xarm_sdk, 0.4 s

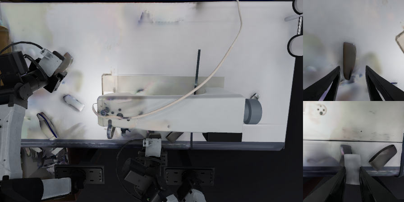R 158 -84 50, 36 -3 -93, 3 -100 4, 30. L 441 267 62, 24 -19 -95, -60 -80 0, 55. Camera 480 -88 857, -19 2 -98, 0 -100 -2
right.set_servo_cartesian([157.9, -83.7, 49.5, 177.3, -20.8, 2.6])
right.set_gripper_position(261)
left.set_servo_cartesian([441.2, 266.8, 62.1, 179.9, -18.0, -37.1])
left.set_gripper_position(476)

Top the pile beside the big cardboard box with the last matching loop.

right.set_servo_cartesian([177.6, -66.3, 52.8, 179.5, -26.9, -0.3])
right.set_gripper_position(229)
left.set_servo_cartesian([449.3, 277.1, 49.8, 179.3, -15.7, -39.5])
left.set_gripper_position(483)
